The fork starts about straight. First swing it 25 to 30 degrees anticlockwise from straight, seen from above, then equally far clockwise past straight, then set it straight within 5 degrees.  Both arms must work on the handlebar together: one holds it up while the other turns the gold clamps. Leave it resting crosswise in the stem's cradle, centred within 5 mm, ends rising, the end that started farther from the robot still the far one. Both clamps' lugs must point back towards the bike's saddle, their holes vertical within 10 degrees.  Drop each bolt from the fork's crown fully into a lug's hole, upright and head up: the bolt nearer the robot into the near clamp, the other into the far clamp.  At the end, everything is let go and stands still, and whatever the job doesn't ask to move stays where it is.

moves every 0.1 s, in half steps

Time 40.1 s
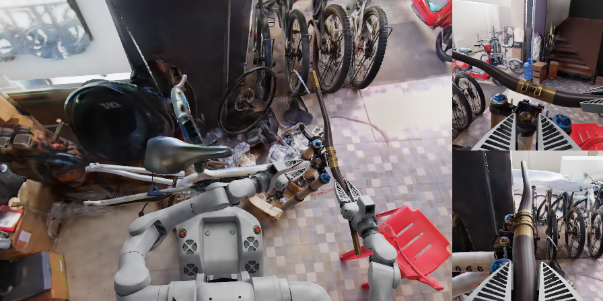C565 R616806356489541591599502511033e593774205 L581795369581535546549499413023e430769302

L518532508506502511493
L520532503506502511500
L515524503505502509500
L510518506504500507500
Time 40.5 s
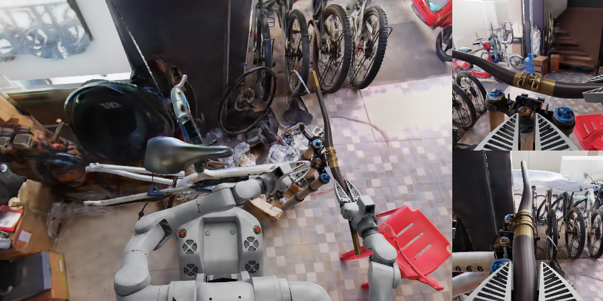C565 R616806356489541591599502511033e593774205 L585801369580538546548506413017e434769304

L508518507503500505500
L507516505
L505510504502500504500
L504508503
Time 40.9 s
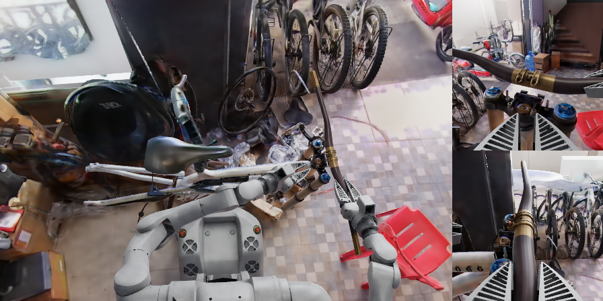C565 R616806356489541591599502511033e593774205 L587803370579539547548508413017e437769304

L503510505502500504500
L503512505500500504500
L505508504502500504500
L502506504
